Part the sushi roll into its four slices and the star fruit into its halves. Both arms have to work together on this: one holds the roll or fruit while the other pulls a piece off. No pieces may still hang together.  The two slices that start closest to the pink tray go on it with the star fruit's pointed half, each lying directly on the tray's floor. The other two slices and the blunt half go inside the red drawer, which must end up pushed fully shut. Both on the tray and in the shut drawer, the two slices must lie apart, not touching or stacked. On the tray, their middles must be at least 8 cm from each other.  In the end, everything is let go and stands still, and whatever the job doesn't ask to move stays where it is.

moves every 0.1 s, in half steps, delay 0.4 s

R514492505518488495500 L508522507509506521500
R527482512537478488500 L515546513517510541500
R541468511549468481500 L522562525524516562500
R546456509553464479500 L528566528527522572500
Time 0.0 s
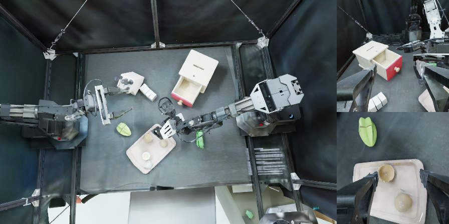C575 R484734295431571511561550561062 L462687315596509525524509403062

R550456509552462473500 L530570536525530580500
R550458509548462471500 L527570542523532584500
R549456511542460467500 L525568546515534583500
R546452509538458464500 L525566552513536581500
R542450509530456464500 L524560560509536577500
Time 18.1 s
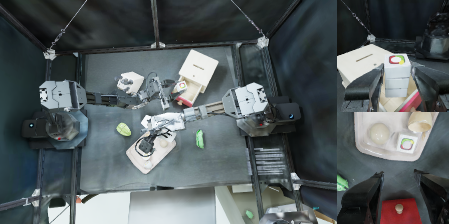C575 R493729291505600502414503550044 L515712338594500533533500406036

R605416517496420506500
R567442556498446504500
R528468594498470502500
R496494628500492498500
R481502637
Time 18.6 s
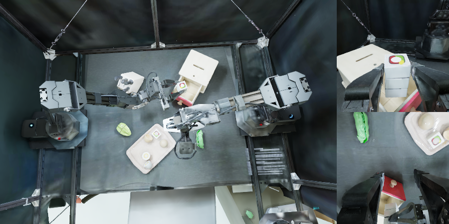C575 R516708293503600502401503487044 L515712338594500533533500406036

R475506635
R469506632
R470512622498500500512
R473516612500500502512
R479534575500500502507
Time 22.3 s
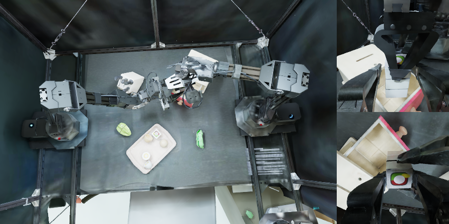C575 R514714338501600501406501466036 L515712338594500533533499406046

R494472500
R494480502
R494482502
R494482500
R496486500
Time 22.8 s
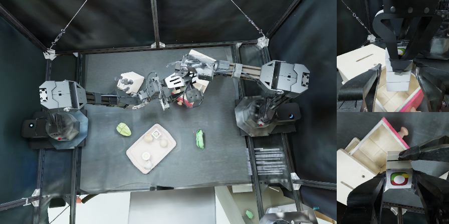C575 R515711338503600500406503466036 L515712338594500533533500406046

R496490500
hold
hold
hold
hold
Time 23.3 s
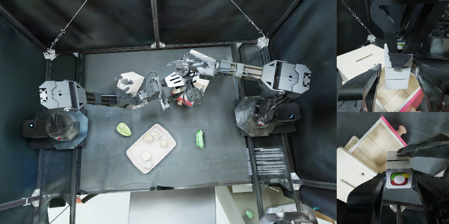C575 R515709338501600501406501466036 L515712338594500533533500406046

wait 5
L500500500500500500473
L500500500500500500473
L500500500500500500484
L500500500500500500484
L500500500500500500484
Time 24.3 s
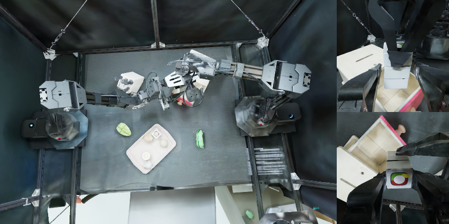C575 R514709338501600501406501466036 L515712338594500533533500406042

R500480500
R502462498
R513454481
R526456464500502498490 L500506500
R547474429 L500506500
R562494402
R560514384498494496490
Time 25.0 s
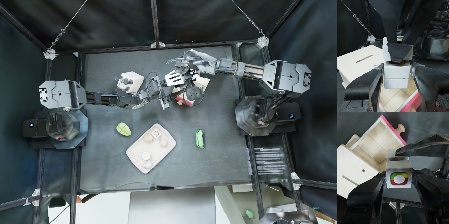C575 R515705338501600501406501466036 L515712338594499533533500406037

R548526381498488496490
R495542395499480492490
R448552408501476490490
R415562422501476490490
R398558427500476494490
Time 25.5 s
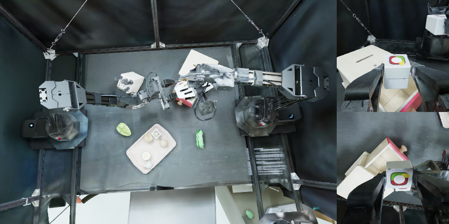C575 R524700321500600501406501467036 L515712338594499533533500406037

R396558431500478496490
R394558429500478498490
R396558427500480502490
R396556427500480506490
R396554427499482508490
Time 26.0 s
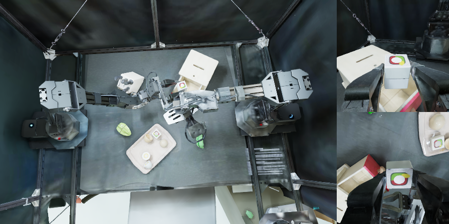C575 R511709302504600501413504451036 L515712338594499533533500406037

R396552427497482510490
R396552427497482514490
R397552425497484516490
R406556430497486516490
R416558436497488516490
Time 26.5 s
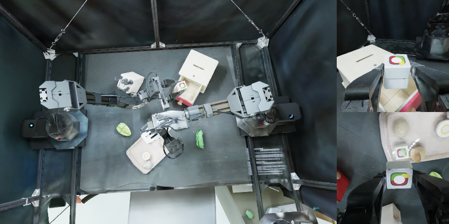C575 R487721288501600501420501440036 L515712338594499533533500406037

R445562456497490512490
R468564472497494508490
R485566485
R495568490
R504572494
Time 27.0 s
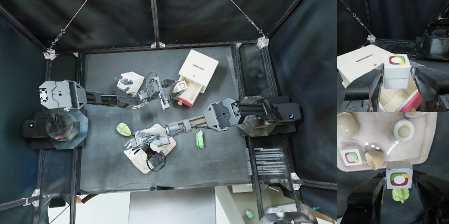C575 R467733274490600498426491433036 L515712338594500533533500406037

R506568494
R508546495
R508524495
R506512494
R508510493
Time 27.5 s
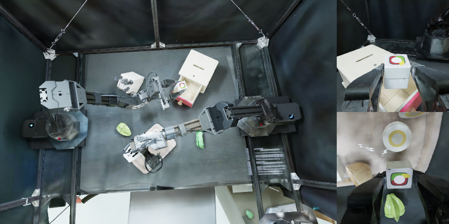C575 R463747272487599497428488432036 L515712338594500533533500406037

R506508494
R506506494
R506506494
R506504496
R502502498
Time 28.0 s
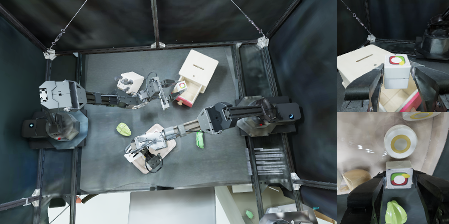C575 R463750272487599497428488432036 L515712338594500533533500406037

hold
hold
hold
hold
hold
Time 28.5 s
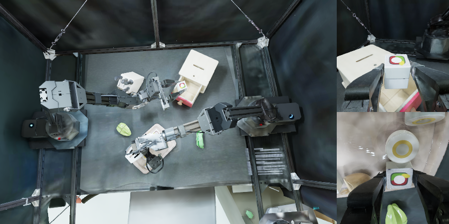C575 R464751271488599497428489431036 L515712338594500533533500406037

R500498500500500500514
R500500502500500500511
R500498500500500502508
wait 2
R498492500
R498466500
R498438500
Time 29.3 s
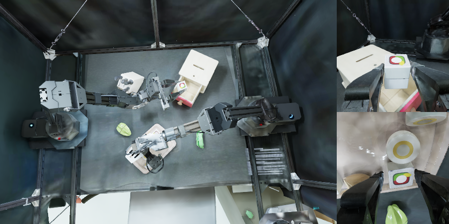C575 R464752271488599497428489431046 L515712338594499533533500406037

R506394506500502500500
R511364511500502500500
R544378533500506494500
R575404555503510490500
R596428572503516486500
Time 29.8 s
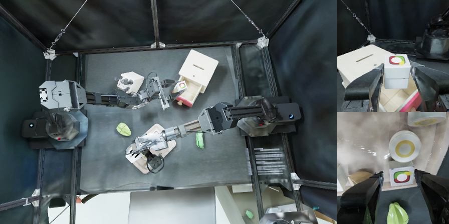C575 R465748272490599498428491431046 L515712338594499533533500406037

R603442581503518484500
R607446581503518486500
R607450577503518488500
R607450575501520490500
R609454575501522492500
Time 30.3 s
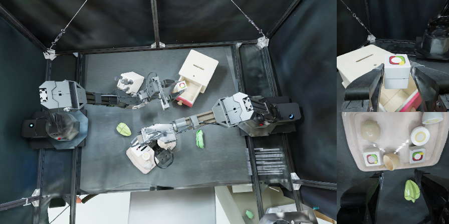C575 R479727280497600500425498434046 L515712338594499533533500406037

R609456577500524494500
R609458575500524496500
R608460573500526498500
R610462571500526500500
R585466586500528502500
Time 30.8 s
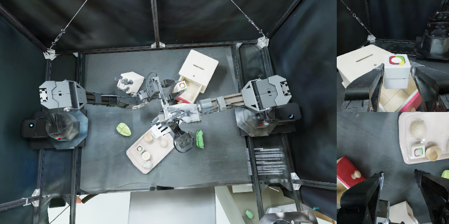C575 R503715296503600502417504445046 L515712338594499533533500406037

R562472600500528502500
R507494613498520500500
R460508616498510496500
R435524606498504496510
R432528596498502498510
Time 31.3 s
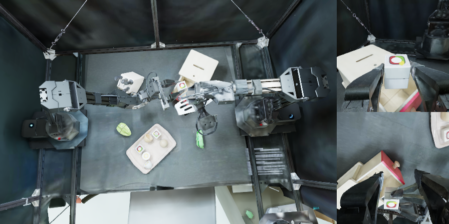C575 R524703313500600501408501461046 L515712338594499533533500406037

R452544563498500498506
R469558538
R483562515
R493568508
R500554504
